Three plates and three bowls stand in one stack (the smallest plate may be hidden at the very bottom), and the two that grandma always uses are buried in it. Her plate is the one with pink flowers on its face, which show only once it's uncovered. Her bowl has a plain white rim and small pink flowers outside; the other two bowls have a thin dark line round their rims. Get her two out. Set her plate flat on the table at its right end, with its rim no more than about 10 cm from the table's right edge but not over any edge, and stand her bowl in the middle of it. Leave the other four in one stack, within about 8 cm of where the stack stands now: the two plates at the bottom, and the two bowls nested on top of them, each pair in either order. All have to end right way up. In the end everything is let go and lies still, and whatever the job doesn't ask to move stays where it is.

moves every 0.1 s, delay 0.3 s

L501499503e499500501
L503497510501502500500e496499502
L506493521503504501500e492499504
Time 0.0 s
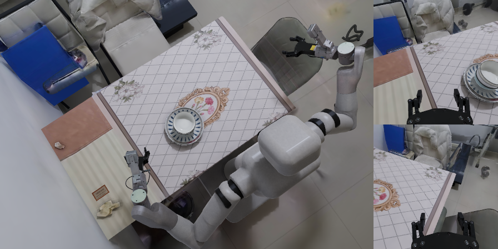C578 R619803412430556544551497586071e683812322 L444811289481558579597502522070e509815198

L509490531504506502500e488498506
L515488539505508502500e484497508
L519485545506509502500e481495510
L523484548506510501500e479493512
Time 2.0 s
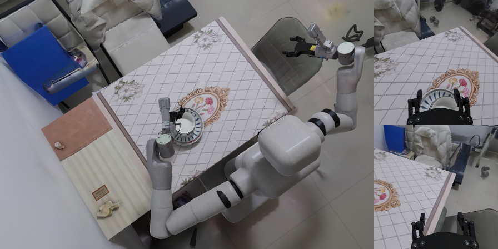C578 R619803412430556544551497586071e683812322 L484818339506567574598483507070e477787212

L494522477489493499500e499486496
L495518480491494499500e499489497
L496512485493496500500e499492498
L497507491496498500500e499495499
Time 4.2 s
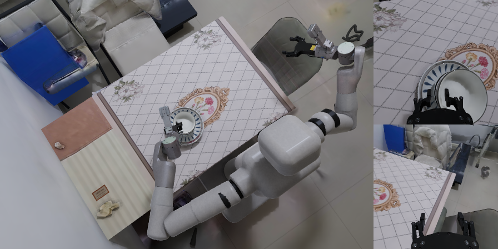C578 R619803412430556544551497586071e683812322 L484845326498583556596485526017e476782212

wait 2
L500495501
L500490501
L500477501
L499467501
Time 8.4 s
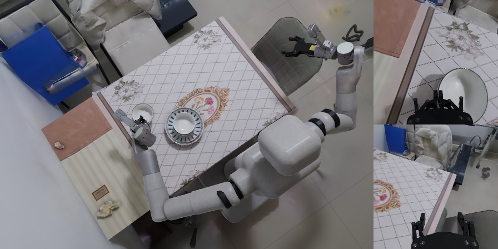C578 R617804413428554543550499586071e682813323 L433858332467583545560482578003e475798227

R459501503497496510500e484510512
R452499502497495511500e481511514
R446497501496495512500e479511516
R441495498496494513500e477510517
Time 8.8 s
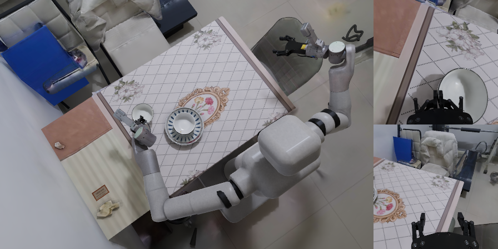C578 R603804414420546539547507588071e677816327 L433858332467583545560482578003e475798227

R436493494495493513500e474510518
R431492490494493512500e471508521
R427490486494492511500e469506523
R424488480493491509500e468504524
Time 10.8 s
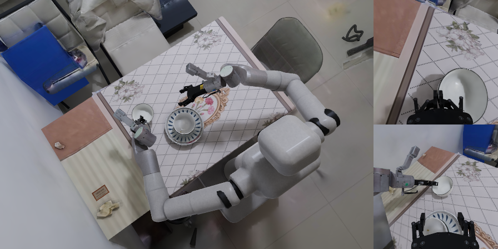C578 R492817347421558481505537593071e618804366 L433858332467583545560482578003e475798227

R506527495511499488500e484479506
R508524500510499489500e486481505
R507519502509499491500e489483504
R507515505508500493500e491486503
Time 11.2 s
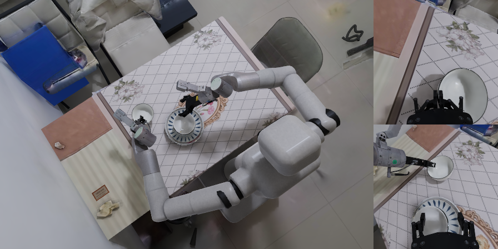C578 R494831342435576489509522597071e611795370 L433858332467583545560482578003e475798227

R505510504506500495500e494490502
R503506503503500497500e496494501
R501502501e498497500
hold
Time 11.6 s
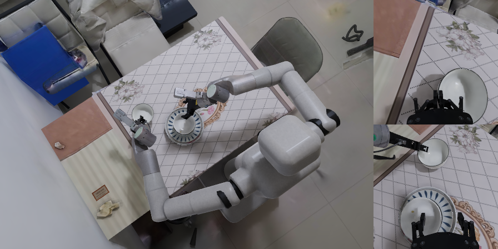C578 R497838342444583497510510599071e608790371 L433858332467583545560482578003e475798227

hold
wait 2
R500505499500500500460 L499502500
R500510498500500500460 L499504500
R501515496500500499470 L500506501
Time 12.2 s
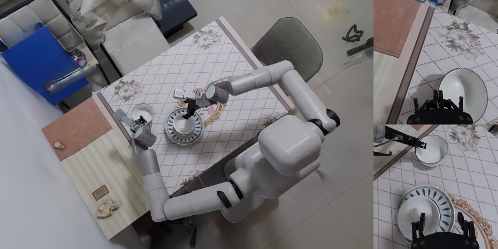C578 R497838343445583498510509599071e607789371 L433858332467583545560482578003e475798227

R501516496500500499489e499500500 L501506501
R500516496e499499500 L501507500
R500515499 L500507499
R500511499 L500506499
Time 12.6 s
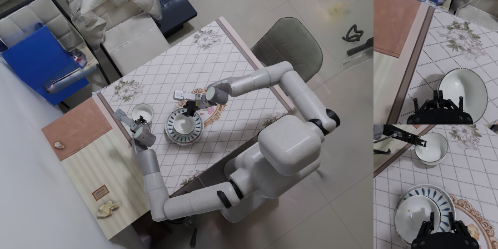C578 R497843341445584498510510599029e607790371 L433859332467583544560482578003e476798228

R501512498 L501505500
R500513498 L501506500
R501509498500500500471 L501504500501500500526
R501504499500500500471 L500502500500500500526
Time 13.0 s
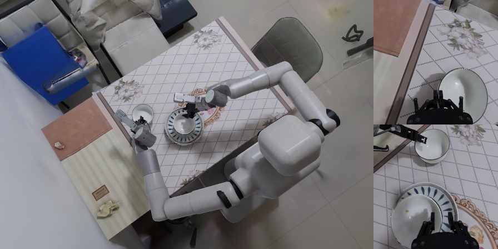C578 R497847341445584498510509599029e607791370 L433861332467583544560482578003e476799228

R500501499500500500484 L500501499500500500519
hold
hold
hold
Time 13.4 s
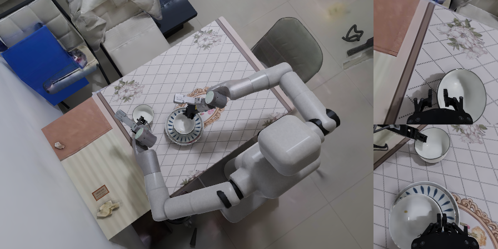C578 R497850341445584499511509599004e607792370 L433862333467583545560482578027e476799228

hold
R501494500 L499495498
R501487500 L498489498
R500472500 L498478498
R498459500 L497469499
R496463501 L497472500
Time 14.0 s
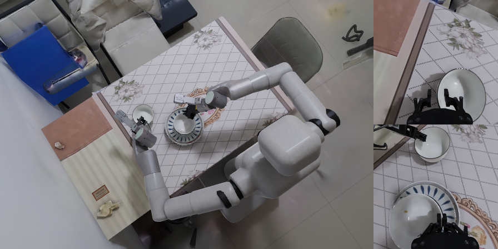C578 R498848341446584498511509599004e607790370 L433861332467583545560482578028e476798227

R497474502e498481506 L498480500
R499487501e499486505 L500491500
R499493502 L499496501
R499497500
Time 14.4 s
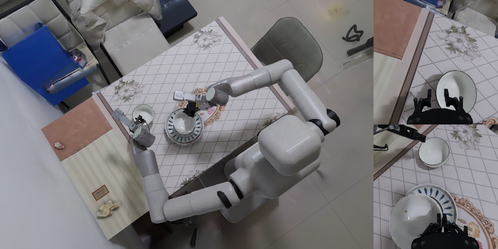C578 R498837340446584498511510599004e606786372 L433851331467583545560482578028e475796226

R499498500
R499498500
R499498500
R499498500
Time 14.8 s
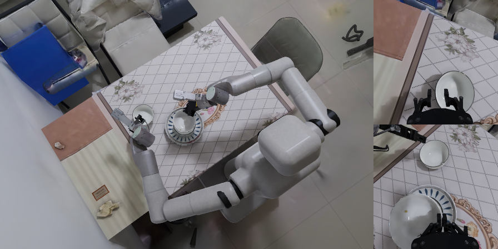C578 R497835341445584499511509599004e606784373 L432850332467583545560482578028e475795226

R499498500
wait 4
R498501509499503500497e502501500
R492505535499511501497e503504500
R488512570498522502497e506507500
R493521601498530501497e508510500
R506529621498535500497e509512499
R523535627498538499497e509513499
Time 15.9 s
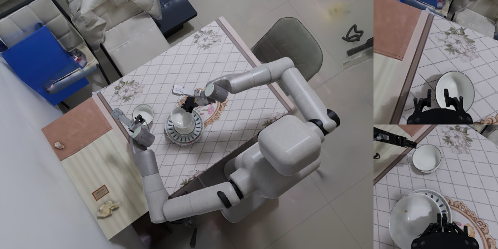C578 R494837354444583506525511596004e607785372 L432850332467583545560482578028e475795226

R541540621499537498497e510513498
R550539604500533497497e509511498
R549533579500526496497e507509498
R535521547500515497497e504506499
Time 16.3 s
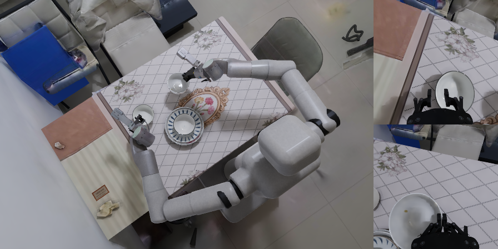C578 R501849403453583531569512571003e609789372 L432850332467583545560482578028e475795226

R515510518500506499497e503503500
R504503504
hold
hold
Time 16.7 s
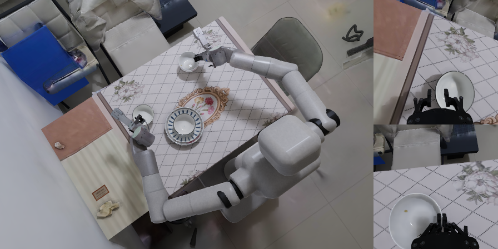C578 R515857425465584542585509552003e611791372 L432850332467583545560482578028e475795226

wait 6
L505499500500503501500e500499497
L519496501500509502500e501495490
L539493500501517503500e502490481
L557491498501523504500e503486475
L572494492499527503500e503482473
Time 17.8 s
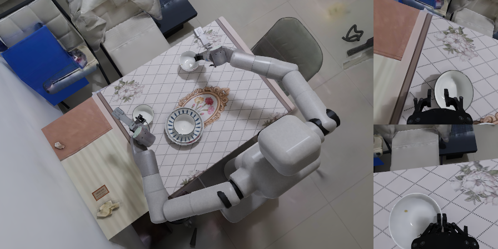C578 R515858426465584542585509552003e612792372 L436849332469583547565482574028e475794224

L581496486498529502500e503479475
L579498481497527501500e503479478
L567501480496522500500e503482484
L543501485497514500500e502488491
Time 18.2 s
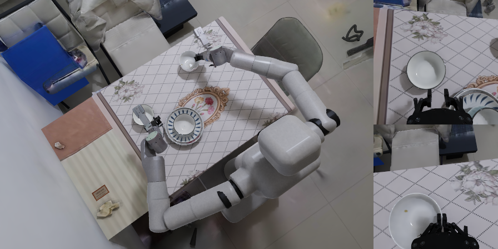C578 R515858426465584542585509552003e612792372 L464846330485581557588485545028e476788216

L517501493499505500500e501494495
L503500498
hold
hold
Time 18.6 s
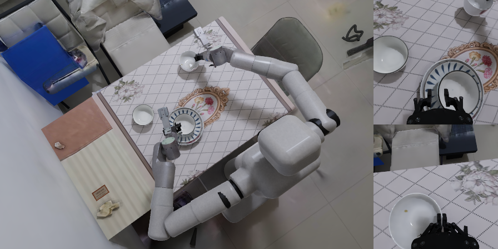C578 R515858426465584542585509552003e612792372 L482846325497583555596486526028e476783211

hold
R500503500 L501505500
R500505500 L501509502
R500506500 L503514502
R500507501 L503515502
R500507501 L504516502
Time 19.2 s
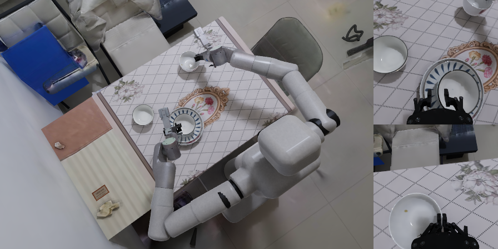C578 R515859425465584541585509552003e612792372 L482847325497583556596487526028e477784211

R500506501 L503514502
R499506501 L503513501
R499506501 L503512500
R500503501500500500525 L503508500500500499473
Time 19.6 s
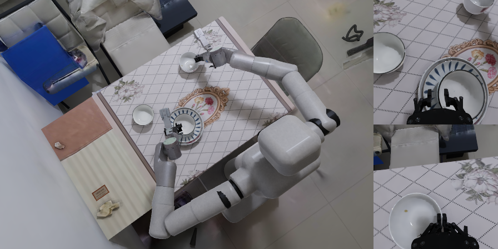C578 R515861425465584542585509552003e611793371 L483853326497583556596487526028e477787212

R500501501500500500525 L502504500500500499473
R500500501500500500519 L500501500500500500484
hold
hold
